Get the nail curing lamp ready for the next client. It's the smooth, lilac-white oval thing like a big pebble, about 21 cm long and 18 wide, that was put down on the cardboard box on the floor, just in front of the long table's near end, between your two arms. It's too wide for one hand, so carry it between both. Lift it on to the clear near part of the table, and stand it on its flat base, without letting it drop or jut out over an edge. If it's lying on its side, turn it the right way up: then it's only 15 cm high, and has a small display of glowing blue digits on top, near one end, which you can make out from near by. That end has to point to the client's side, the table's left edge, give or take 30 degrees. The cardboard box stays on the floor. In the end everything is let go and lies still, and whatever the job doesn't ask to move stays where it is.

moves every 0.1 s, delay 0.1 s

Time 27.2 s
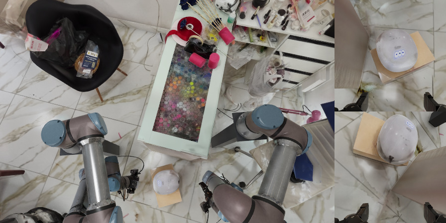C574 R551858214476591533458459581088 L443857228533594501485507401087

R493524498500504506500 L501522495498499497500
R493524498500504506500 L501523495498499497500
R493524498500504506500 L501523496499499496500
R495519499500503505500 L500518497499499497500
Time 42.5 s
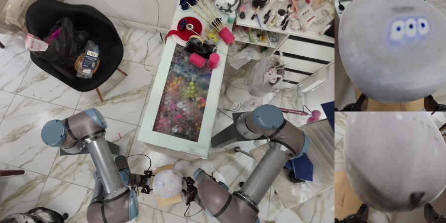C574 R518865222449575542510457590088 L470867222559580485488491401088

R504426504497501500500 L510428505498500498500
R504427504 L510427506
R504427505 L510427506
R504427505 L510427507
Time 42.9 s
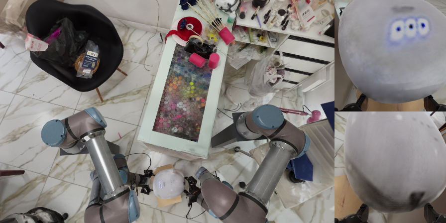C574 R519848223449576540510459591088 L472851223559579484488489401088

R504427506 L510427507499500498500
R504427506499502501500 L510427508
R504427506 L509426509499501498500
R503427506499503501500 L509426510
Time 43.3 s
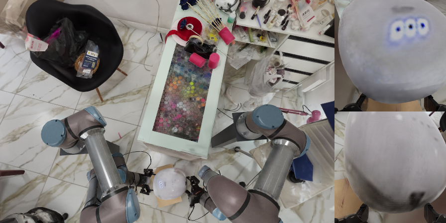C574 R521831225450577540510459591088 L474834225559579484487489401088

R503427506500503501500 L509426511499502498500
R503427507500504501500 L509427512499502499500
R503427507500504501500 L509427514499503499500
R502427508500504501500 L508427515499503499500
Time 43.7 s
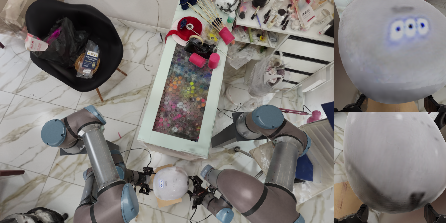C574 R522814226451577541512459591088 L475817227559578482485489402088

R502427509500505501500 L508428516500504498500
R501428510500505501500 L508428518500504498500
R501429510501505501500 L508429519500504498500
R501431511501506501500 L508431520500505498500
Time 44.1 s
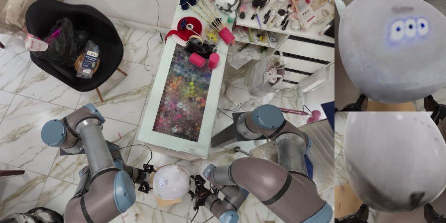C574 R524797228453577543516459590088 L476800231559578480482489402088

R500433512501506501500 L507433521500505498500
R500436513501506501500 L507436522500505498500
R500438514501506501500 L507438523500505498500
R499441515501506501500 L507441524500505499500
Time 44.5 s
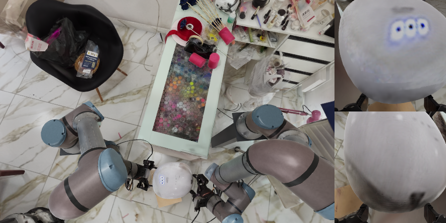C574 R524781230455577546520459589088 L477784236558578478477489403088

R499444516501506501500 L507443525500505499500
R499446518501506501500 L507445527501505499500
R499448519501506501500 L507447528501505498500
R499449522501506501500 L508448531501505498500
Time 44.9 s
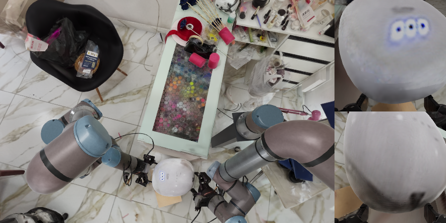C574 R525768234457576548524458587088 L478771242557578475472490404088

R499450524501506501500 L508449533500505498500
R499451529501507501500 L508449539500506498500
R499451533501507501500 L509450543500506498500
R499460531501506501500 L508458540500505498500
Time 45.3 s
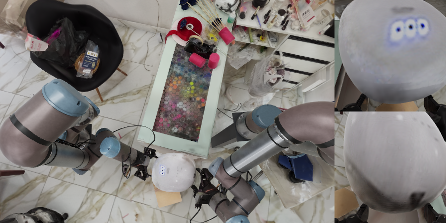C574 R525756240460576551528457586088 L478759250556578473467491406088

R499468528501505501500 L508466535500504498500
R499476524501504501500 L508473529500503498500
R499481521501503501500 L508478525
R499484520501503501500 L507481523500502498500
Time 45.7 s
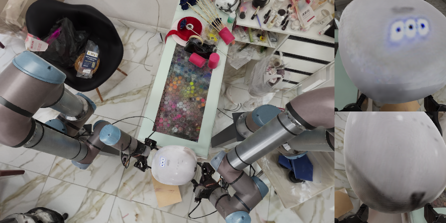C574 R525748247462576553532457584088 L479751259555578471463491407088

R499487517 L507484520
R499488517 L507486520500502498500
R499490518500502501500 L507487520
R499491519500502500500 L508487521500502499500
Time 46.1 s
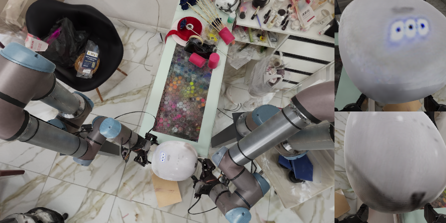C574 R526745251463575554534456583088 L480748264555578470462492408088

R499491519501503500500 L508488522
R500491520 L508488522500502499500
R499493516 L508489518
R499494516501502501500 L508490518
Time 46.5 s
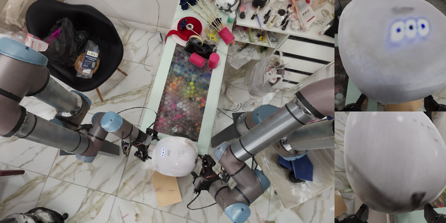C574 R526743255465575555535456583088 L480747269554579469460492409088

R499494517 L508491519500502498500
R499495518500502501500 L508491520
R499495519 L508491522
R499495520500502501500 L508491522500502498500
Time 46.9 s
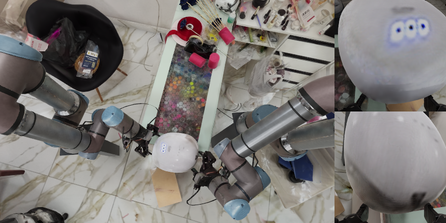C574 R526742259466575556536455582088 L481746274553579469459492409088

R499496516 L508492517
R499496516501502501500 L508493518
R499497517 L508493518500502498500
R499497519501502501500 L508494520
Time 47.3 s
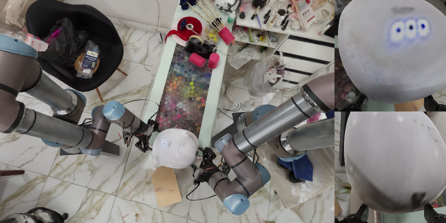C574 R526741264467575557538455581088 L481745279553579468457492410088

R500497520 L508494522
R500497521500502501500 L509495523500502498500
R499498517 L508495519
R499499517500502501500 L508496519
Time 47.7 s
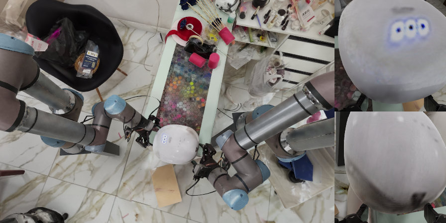C574 R527741268467575558539455580088 L482745284552579467456492411088

R499499518 L508497519
R499500519501502501500 L508497521500502498500
R500500520 L509498522
R500500521501502501500 L509498523
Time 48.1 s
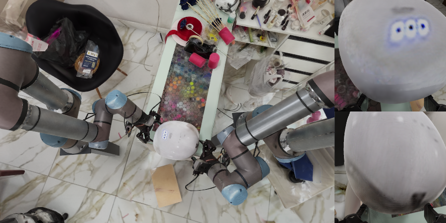C574 R527741273468575558540455580088 L482745289552579467455493411088

R500500520 L509498521
R500501520 L508499522500502498500
R499502520500502501500 L508500522
R499503520 L508500522
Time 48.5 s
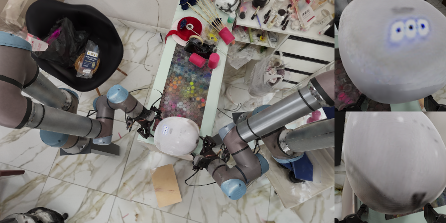C574 R528742277469575559541455579088 L483746295552579466454493412088

R500503521 L509501523500502499500
R500503521 L509501523
R500503520500502501500 L509501522
R500504520 L508502521501502498500
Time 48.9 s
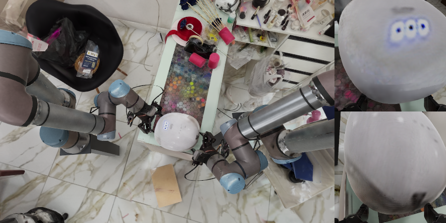C574 R528743282470575559542454578088 L484747300551579466452493412088

R500506520 L508503521
R499507520 L508504521
R499507519 L508504520
R500507518500501501500 L508504519
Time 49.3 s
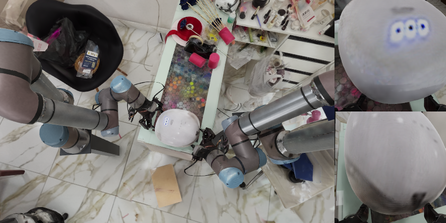C574 R528744287471575560543455578088 L484748306551579466451494413088

R500507517 L508504518
R499505513 L508502514500501498500
R499506512 L507503512
R499506510501501500500 L507503511
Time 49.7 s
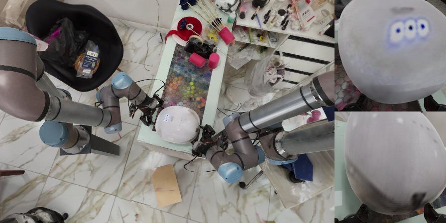C574 R529746291471574560544455578088 L485750310551579466451494413088

R499506509 L507503510
R499506509 L507503509
R499506508 L507503509500501499500
R499506508 L507502508
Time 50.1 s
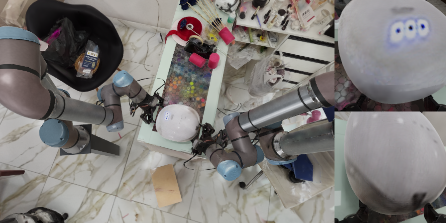C574 R529748294472574561544454577088 L485752313551579465451494413088

R498505507 L506502507
R498504505 L506501505
R498504504 L506501504
R498504503 L506501503
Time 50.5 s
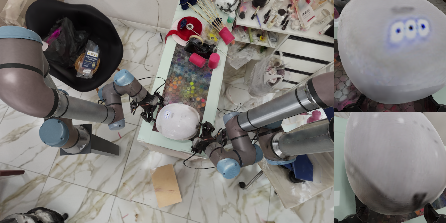C574 R529749296472574561544454577088 L485754315550579465450494413088

R498504503 L506501502
R498504503 L506501502
R498504502 L506500502
R498504502 L506500501
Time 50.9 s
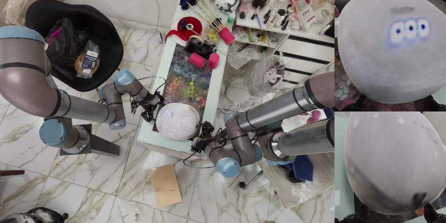C574 R529750296472574561544454577088 L486755315550579465450493413088

R498503502 L506499501
R498503502 L506499501
R498503502 L506499501
R498502501 L506498501
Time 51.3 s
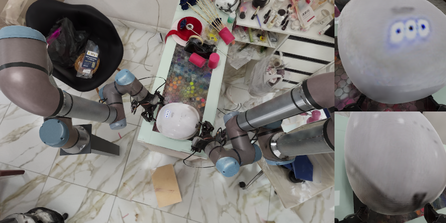C574 R529751297472574561544454577088 L486756316550579465450493413088

R498502501 L506498500
R498502500 L506499500
R498502500 L506499500
R497502500 L505500500
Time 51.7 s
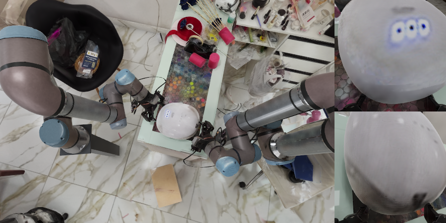C574 R529752297472574561544454577088 L486756316550579465450493414088

R497503500 L505500501
R497503500 L505500501
R497502500 L504499501
R497501499 L504499500
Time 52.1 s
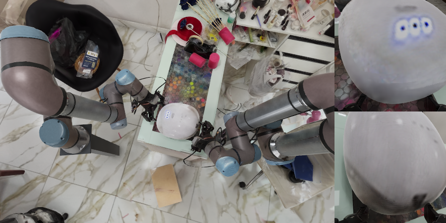C574 R530753297472574561544453577088 L486757316551579465450494414088

R497501499 L503498500
R497500499 L503498500
R500500500 L500500500
R500500500500500500500
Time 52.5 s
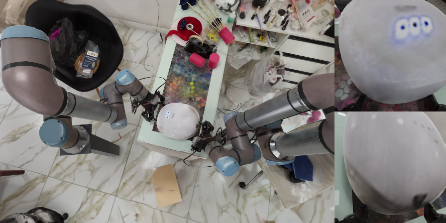C574 R530753297472574561544453577088 L486757316551579465450494414088

R501500500 L499500500
R502500500 L498501500
L498501500
L498502500
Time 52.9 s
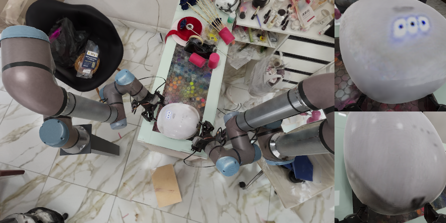C574 R530753297472574561544454577088 L486757316551578465450494414088

L499502500
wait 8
R503496498 L496495502
R507492495 L492491504
R511481492 L486481508
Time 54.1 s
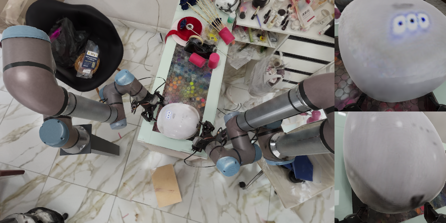C574 R531753297472574561544453577088 L485757317551578465450494414088

R514472490 L481472510
R514464488 L479464512
R513459488 L478459512
R512455488 L479456512
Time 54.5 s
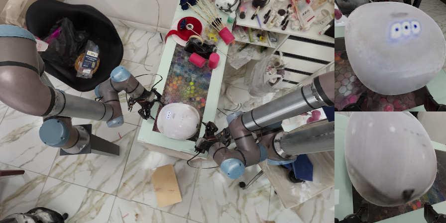C574 R534748295472574561544453576088 L482751319551578465450494414088

R510453489 L480454511
R508458490 L483458509
R506463492 L486463508
R504474494 L491474506
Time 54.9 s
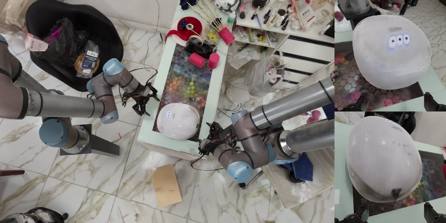C574 R536737293472574561544453576088 L477741321551578465450494414088

R502483496 L494483504
R501490498 L497490502
R500494499 L499494501
R500497500 L500496501
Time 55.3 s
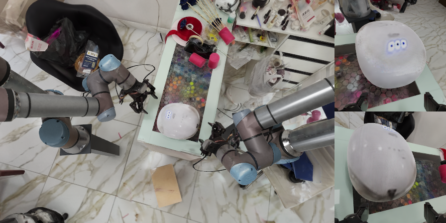C574 R537733292472574561544453576088 L475736322551578465450494414088

L500498500
hold
hold
hold
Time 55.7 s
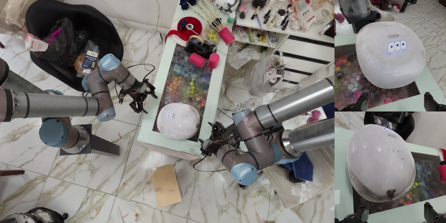C574 R537732291472574561544453577088 L475736322551578465450494414088

hold
hold
hold
hold
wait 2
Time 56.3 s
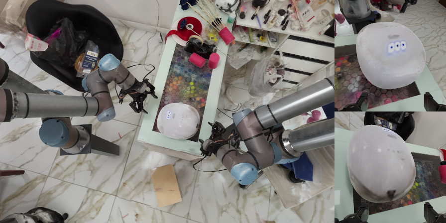C574 R537732291472574561544454577088 L475735322552578465450494414088

hold
hold
hold
hold
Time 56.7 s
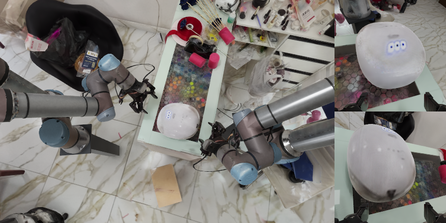C574 R537732292472574561544453577088 L475736322551578465450494414088

hold
hold
hold
hold
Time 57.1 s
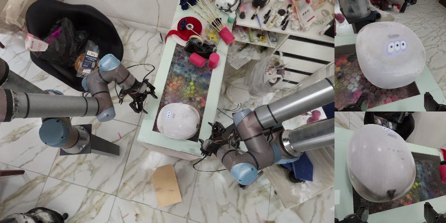C574 R537732292472574561544453577088 L475736322551578465450494414088

done
